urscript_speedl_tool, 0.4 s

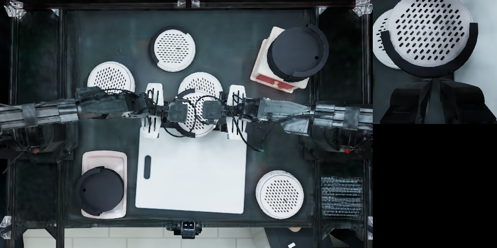R 99 795 56, -37 93 2, -4 0 -100, 51. L -68 786 56, 41 91 -4, -9 0 -100, 4. Camera 867, -1 100 3, 100 1 0

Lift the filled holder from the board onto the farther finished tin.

speedl(in_tool([-0.044, -0.133, 0.022, -0.01, 0.00, -0.02]), a=5) # right
rq_move(46) # right
speedl(in_tool([-0.047, -0.135, -0.021, 0.01, -0.01, -0.03]), a=5) # left
rq_move(237) # left
